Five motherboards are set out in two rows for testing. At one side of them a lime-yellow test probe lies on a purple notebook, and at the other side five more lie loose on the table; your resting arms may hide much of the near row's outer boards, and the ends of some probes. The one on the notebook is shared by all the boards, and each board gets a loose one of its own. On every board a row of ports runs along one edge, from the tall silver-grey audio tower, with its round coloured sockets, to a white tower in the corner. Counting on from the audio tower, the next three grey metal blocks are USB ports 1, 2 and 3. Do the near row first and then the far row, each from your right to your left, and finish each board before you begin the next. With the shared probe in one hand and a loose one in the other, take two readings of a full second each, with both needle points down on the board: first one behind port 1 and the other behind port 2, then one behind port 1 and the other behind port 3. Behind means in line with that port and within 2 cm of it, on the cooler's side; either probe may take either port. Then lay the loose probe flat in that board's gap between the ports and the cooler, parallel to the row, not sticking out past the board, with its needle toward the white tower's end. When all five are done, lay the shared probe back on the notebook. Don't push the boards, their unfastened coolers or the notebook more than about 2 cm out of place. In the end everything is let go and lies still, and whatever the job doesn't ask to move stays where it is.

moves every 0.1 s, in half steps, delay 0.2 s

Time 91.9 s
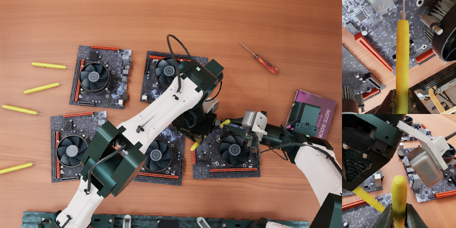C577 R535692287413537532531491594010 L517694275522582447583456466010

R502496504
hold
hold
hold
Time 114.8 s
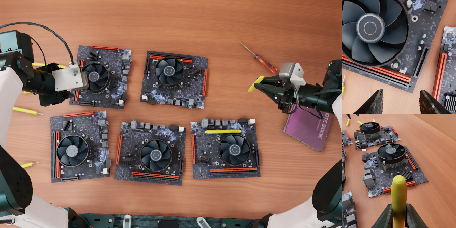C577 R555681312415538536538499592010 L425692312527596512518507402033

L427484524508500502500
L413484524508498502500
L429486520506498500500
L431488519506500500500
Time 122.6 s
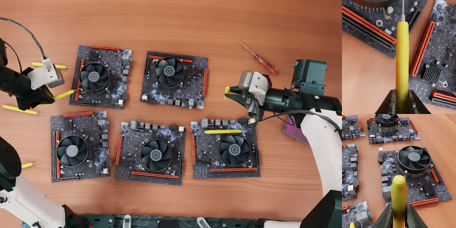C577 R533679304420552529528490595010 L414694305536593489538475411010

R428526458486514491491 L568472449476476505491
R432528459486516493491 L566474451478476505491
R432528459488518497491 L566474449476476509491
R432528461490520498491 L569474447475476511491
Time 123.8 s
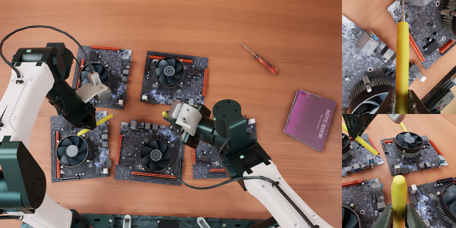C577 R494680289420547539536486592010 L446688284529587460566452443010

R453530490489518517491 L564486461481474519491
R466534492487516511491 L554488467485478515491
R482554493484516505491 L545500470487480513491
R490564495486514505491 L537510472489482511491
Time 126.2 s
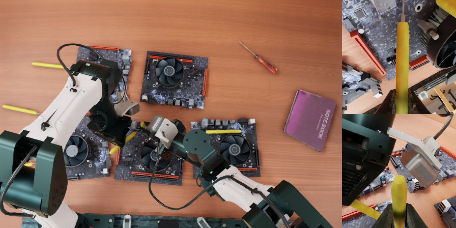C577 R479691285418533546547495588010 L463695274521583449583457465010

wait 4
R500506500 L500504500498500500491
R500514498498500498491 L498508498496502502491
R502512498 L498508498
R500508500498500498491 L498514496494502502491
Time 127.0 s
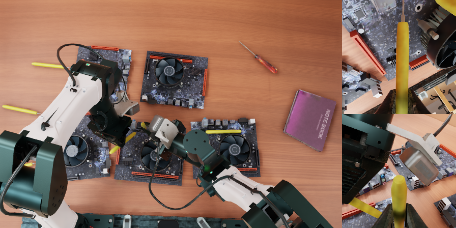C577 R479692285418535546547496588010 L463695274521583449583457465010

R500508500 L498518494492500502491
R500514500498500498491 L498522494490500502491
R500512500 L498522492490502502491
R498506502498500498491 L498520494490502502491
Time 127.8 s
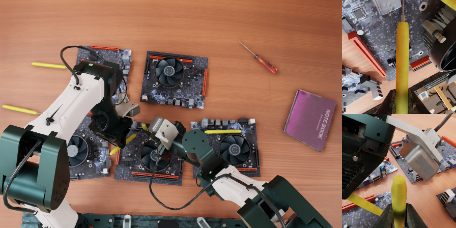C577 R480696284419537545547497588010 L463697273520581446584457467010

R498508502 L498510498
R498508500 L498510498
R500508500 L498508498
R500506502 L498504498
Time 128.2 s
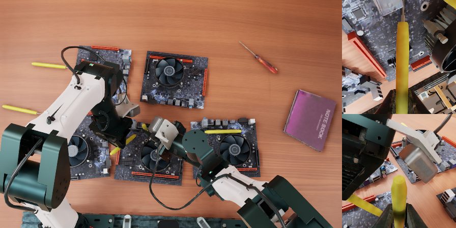C577 R480696284419537545547497588010 L463698273520581445584457467010

R498506500 L498504500
R498506500
R500506500
R500506500
R500506500
R500506500
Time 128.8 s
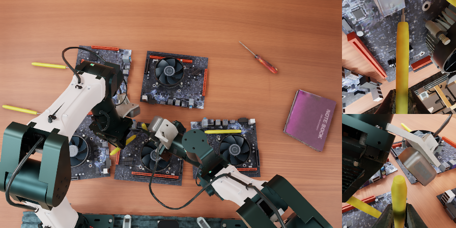C577 R480696284419537545547497588010 L463698273520581444584457467010

R502506500
R502506498
R502506498
R502506498
R502506498
R502506498
R502504498
R502504498
R500464502508500506491
R498424504517500513491
R498426504517500513491
R496430504517500513491
R496438506517500513491
R496440504515500511491
R496440504515500511491
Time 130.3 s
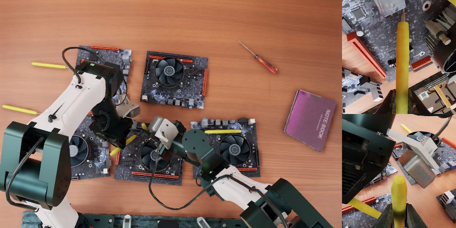C577 R480695284419537545547497588010 L463698273520580444584457467010

R496440504515500513491
R506452504512502509491
R518476501506502506491
R526498499500504500491
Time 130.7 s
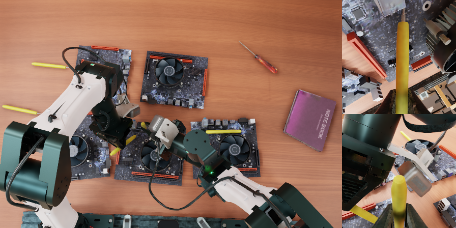C577 R479690285418533546547495588010 L463698273520580444584457467010

R524506499
R522502501500504500491
R520504501500504500491
R516500501
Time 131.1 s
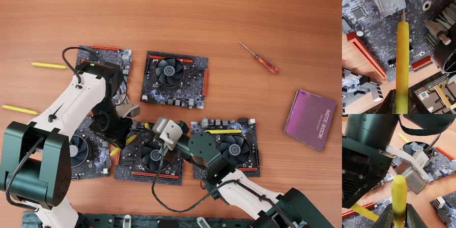C577 R482690284418533548549495587010 L463698273520580444584456468010

R512500503500502500491
R508504504
R506506502500502498491
R506506502
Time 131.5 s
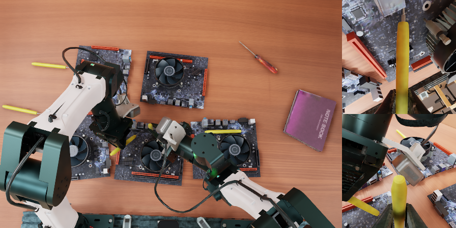C577 R484691284419534548550496586010 L463698273520580444584456468010

R506506502
R504504500
R504506500
R504504500
R504504500
R504504502
R504502502
hold
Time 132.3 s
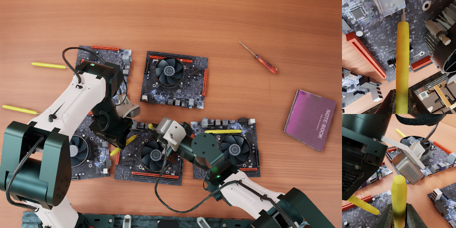C577 R484691284420534548550496586010 L463698272520580444584456468010

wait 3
R502506502498500500491
R504514502496500498491
R502514500
R502520498494500496491
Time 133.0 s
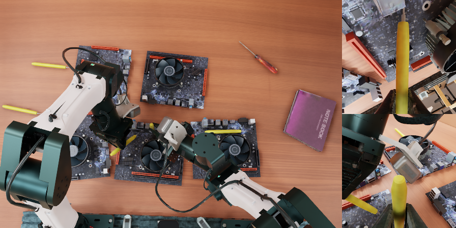C577 R485692285420535549551495586010 L463698272520580444584456468010

R502526498494500496491
R502530498492500494491
R500528498494500494491
R500524498494500496491
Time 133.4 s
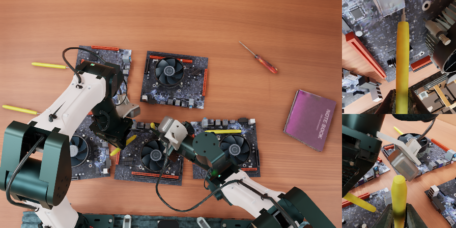C577 R486693285421536549551496586010 L463698272520580444584456468010

R500524498494500496491
R500522498494498496491
R498518498
R498514498
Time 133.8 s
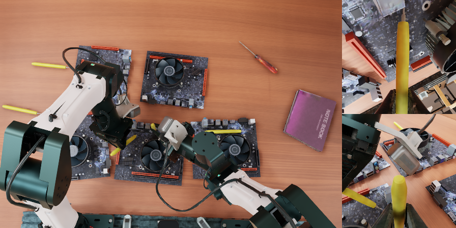C577 R486695284421538548551497586010 L463698272520580444584456468010

R498512498
R498512498
R496512500
R496510500
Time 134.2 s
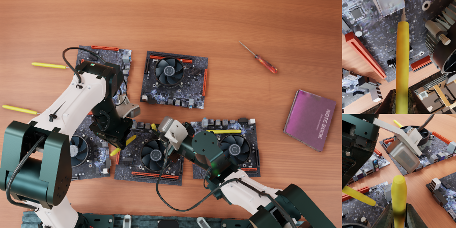C577 R486695284421539548551497586010 L463698272520580443584456468010

R498508500
R498508500
R498506500
R498506500
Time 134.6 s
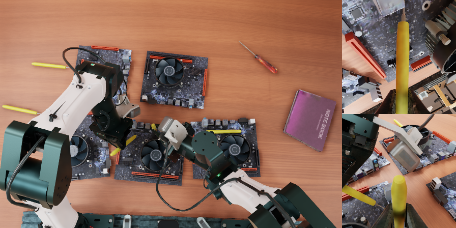C577 R486696284421539548551497586010 L463698272520580443584456468010

R500506498
R500506498
R500506498
R500506498
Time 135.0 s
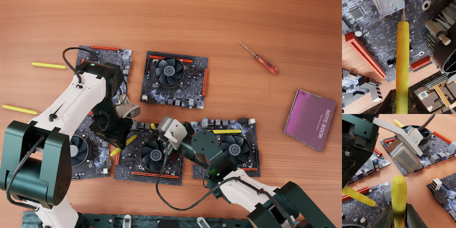C577 R486696285421539548551498586010 L463698272520580443584456468010

R500506498
R502506498
R502506498
R502504498
R502504498
R502504500
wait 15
R498462500510502507491 L502474508512500497491
R498424504519502515491 L505450516524500493491
R500428504519502513491 L505452516524500493491
R498430504517502513491 L506456510518500491491
R498440506517500511491 L508468504510502492491
R498446506515500511491 L510476502508502492491
R496444506515500511491 L510476502507500490491
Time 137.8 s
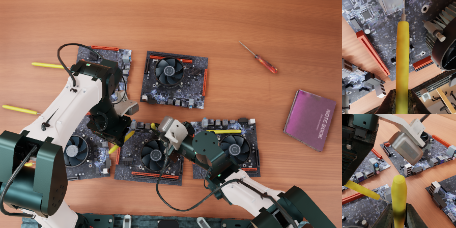C577 R486694284421538548551497586010 L462695274519584450584460464010

R496444504515500511491 L510476500505500490491
R498442508514500509491 L512468501507500490491
R499448512510500507491 L512466503506502492491
R515460521504500502491 L512464505506506492491
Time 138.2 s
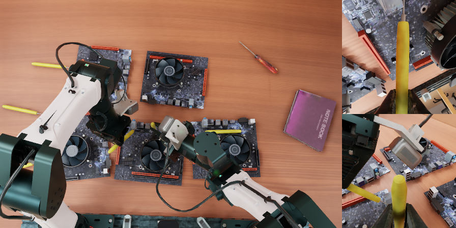C577 R486690285420534549551495586010 L462694275519585452584460463010

R530462533502500498491 L514464503508510492491
R546452546504498500491 L514474497509516490491
R552444547506494502491 L516480493509522490491
R548450542506492502491 L514488491509522490491
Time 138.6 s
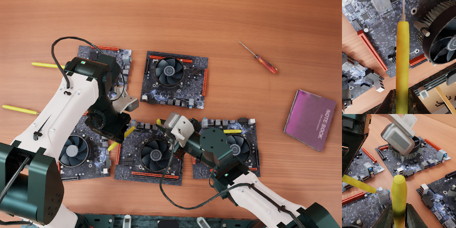C577 R491688287422538551554496584010 L463689276520587455583460460010

R548454536504488502491 L516496495513528487491
R552456533504488502491 L518500497519532487491
R533456524508488504491 L514504493513528489491
R519458513510488505491 L511506489514530491491
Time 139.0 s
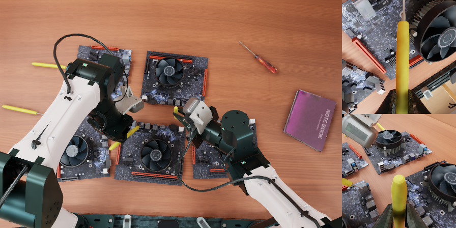C577 R503686294425542551556499583010 L466687277520589459576459449010

R512466507506488506491 L512510495515534489491
R508470508506490504491 L516510497521540489491
R498468508508492504491 L516510497523542489491
R492466508510492505491 L516510493523544489491
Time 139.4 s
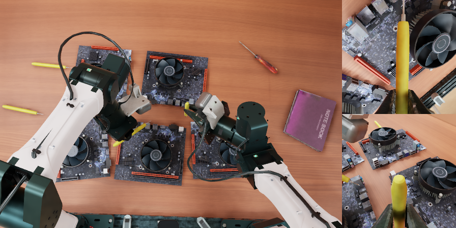C577 R509686295424543549554500584010 L469687278521592467565462435010

R494468508508494506491 L514510495523544489491
R495468510508494506491 L514512495523544489491
R495470510508496504491 L514512495521544489491
R494474508506496504491 L516512495521544489491
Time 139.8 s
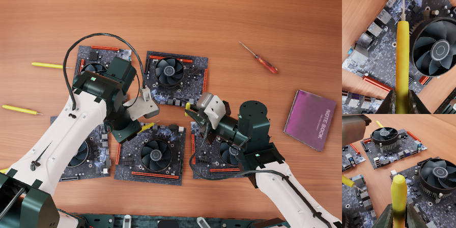C577 R509685295423542548552500585010 L473687280522595477548469418010

R496484504 L516512495523546489491
R498492502 L516512495523546489491
L516512493523546489491
L520508499525544489491
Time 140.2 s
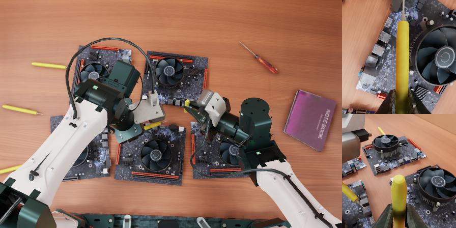C577 R508681296421539547551498586010 L477687283525596487528480406010

L524502505527544487491
L524506501523544489491
L522514493519542489491
L517534483510538494491
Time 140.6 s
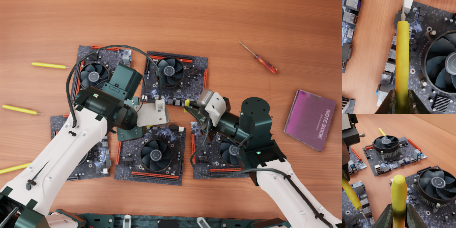C577 R508681297421539547551498586010 L480687286530595499508496400010

L513542477500530496491
L509540478494524498491
L507544476490516500491
L505548476486512503491
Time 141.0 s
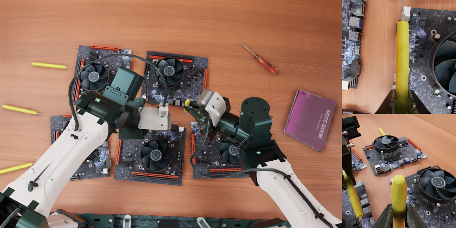C577 R508681297421539547551498586010 L483688287533594503493505400010

L503548474484510503491
L503546476484508503491
L503544476486506503491
L503542476486506503491
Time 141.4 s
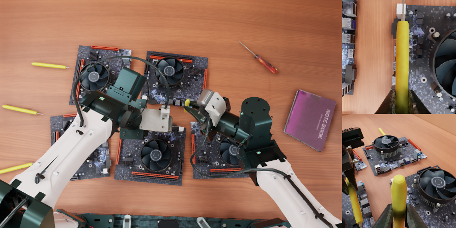C577 R508681297421539547551498586010 L483692287532595500489503401010

L503542476486506503491
L501538476486506503491
L501532476488506501491
L501526478490504500491
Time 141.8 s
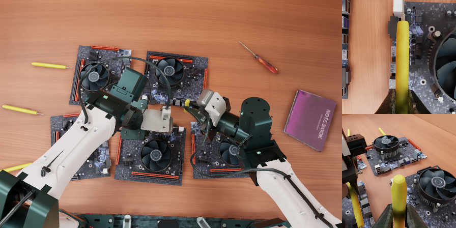C577 R508681297421539547551498586010 L484695286531595497488501401010

L501526478490504500491
L501526478490504500491
L501524478490504500491
L501520480490504500491
L501512488494504498491
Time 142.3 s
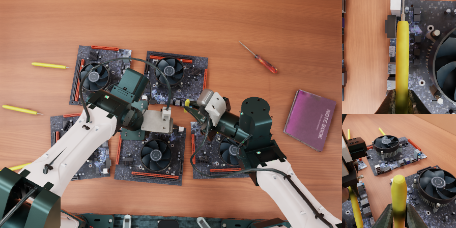C577 R508681297421539547551498586010 L483696286531595495488499401010

L502506494
L500502496
hold
hold
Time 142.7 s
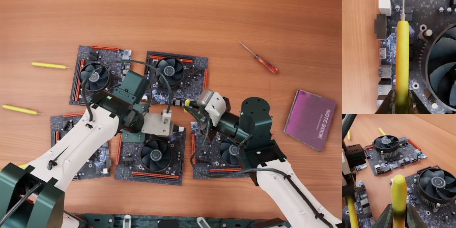C577 R508681297421539547551498586010 L484698284531595492486496401010

hold
L498506498
L498510498496498502491
L500522496494500504491
L500530496492500504491
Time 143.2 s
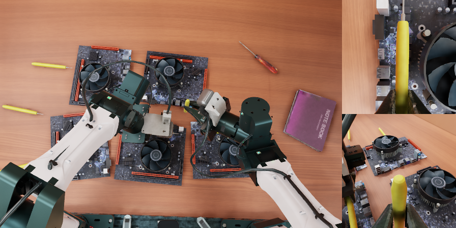C577 R508681297421539547551498586010 L484699283531595491485496401010

L502522498494500504491
L502520500496500502491
L502518500496500502491
L502520500
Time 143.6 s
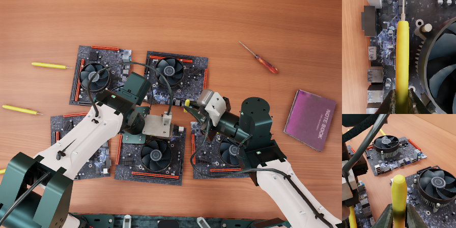C577 R508681297421539547551498586010 L483703282529595487485490402010

L502516500498500502491
L502516502498500502491
L502516500
L504518502496500502491
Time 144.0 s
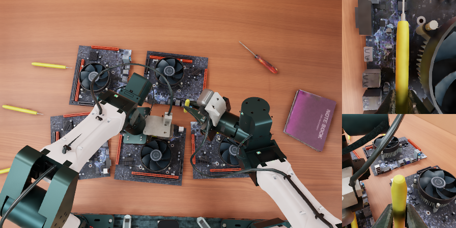C577 R508681297421539547551498586010 L483706282528595484485488402010

L502512500
L504508504
L506502508
L506500510
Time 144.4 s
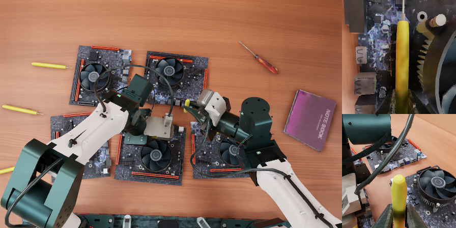C577 R508681297421539547551498586010 L483709281526595482485485402010

L506498510
L506496510
L506496510
L506498510
L506498510
L506496510
L504498508
L502498506
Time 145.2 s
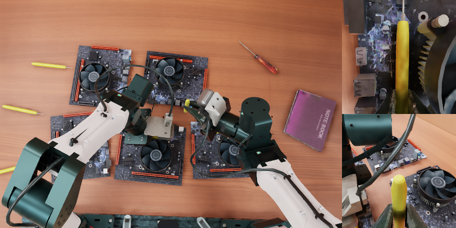C577 R508681297421539547551498586010 L484710282526595482485485402010

L500498504
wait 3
L500492504504500500514
L502484506506500498508
L502480506508500498505
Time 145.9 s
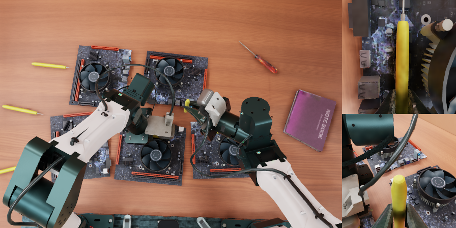C577 R508681297421539547551498586010 L484710282527595482485486402011

L500476506508500498500
L501456512512498495500
L503438518518496493500
L497418530522490491500
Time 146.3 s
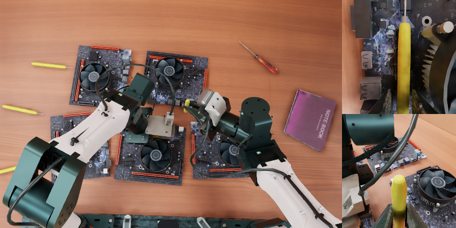C577 R508681297421539547551498586010 L484709283527595483485487402018

L488410537522484491500
L470422536512472495500
L450438535504460498500
L438458533496452500500
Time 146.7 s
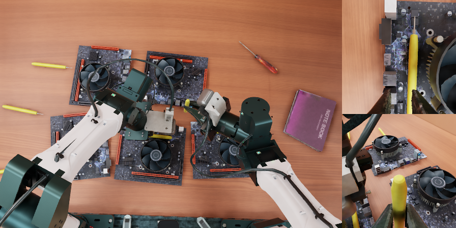C577 R508681297421539547551498586010 L485699286532594493488496401018

L433466529494448502500
L433472527492448502500
L431474525492446502500
L431478523494446502516
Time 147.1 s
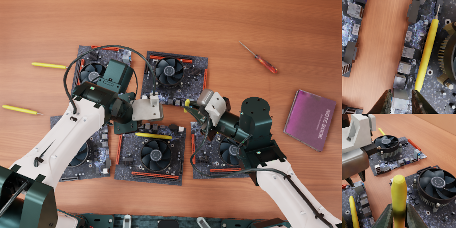C577 R508681297421539547551498586010 L476694291533594497510493401018

L429480522494446502516
L429480516492446502508
L426484512490446502500
L428484508490446502500
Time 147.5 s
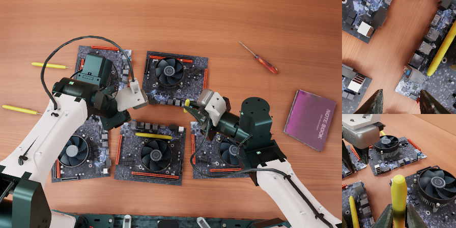C577 R508681297421539547551498586010 L466693295533594501536488407033

L428484506490446502500
L428484504490444502500
L428484502490444502500
L428486498490444502500
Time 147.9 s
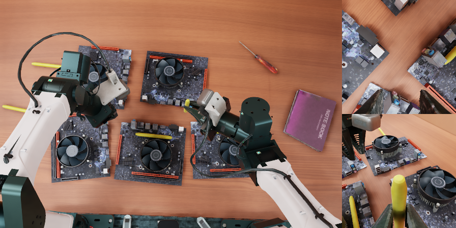C577 R508681297421539547551498586010 L455694297532595503559482421033

L428486496490446502500
L427486492490446502500
L429486487490446502500
L429486485490446500500
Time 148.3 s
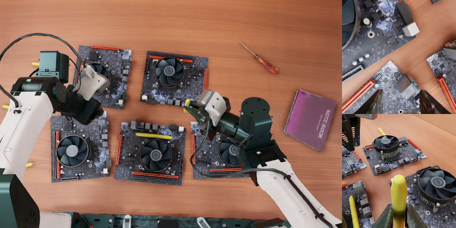C577 R508681297421539547551498586010 L444693298531595506578478441033

L431488483490444500500
L431490479488444501500
L433490475488446501500
L434492471488446501500
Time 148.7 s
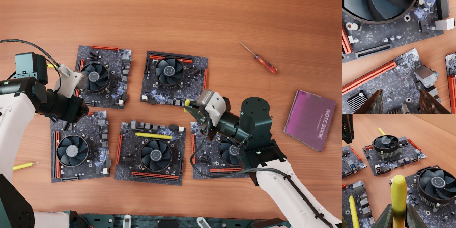C577 R508681297421539547551498586010 L433693297530595509590475466033

L434492471488446501500
L436492467486446501500
L438494463486446501500
L440494463488444501500
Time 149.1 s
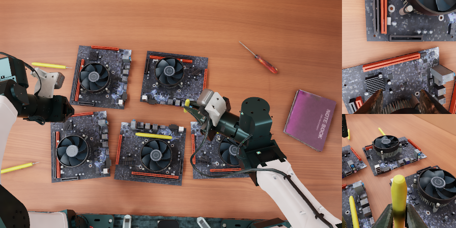C577 R508681297421539547551498586010 L423693295529595511596472493033

L440492461488444499500
L444494455486444499500
L446498453484446499500
L448498453486446499500
